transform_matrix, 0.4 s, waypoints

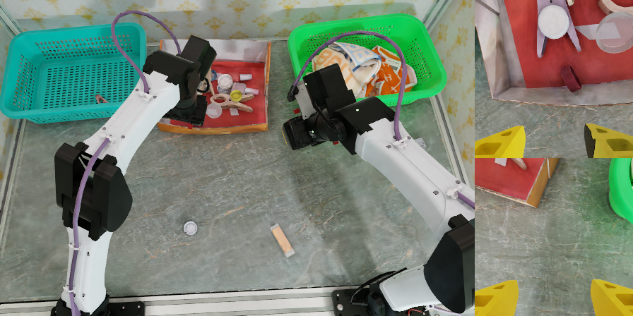R 365 -163 151, 43 16 -89, 36 -93 0, 52. L 442 106 108, 24 11 -97, -20 -97 -16, 42. Camera 1 -2 858, 39 -1 -92, -6 -100 -1
right matrix: 0.832 0.355 0.426 0.365 0.317 -0.935 0.160 -0.163 0.455 0.002 -0.890 0.151; gripper: 0.052
left matrix: 0.951 -0.196 0.237 0.442 -0.227 -0.968 0.108 0.106 0.208 -0.157 -0.965 0.108; gripper: 0.042

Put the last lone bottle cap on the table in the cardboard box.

right gripper: 0.053
left matrix: 0.821 -0.564 0.088 0.289 -0.566 -0.824 0.008 0.104 0.068 -0.056 -0.996 0.126; gripper: 0.053
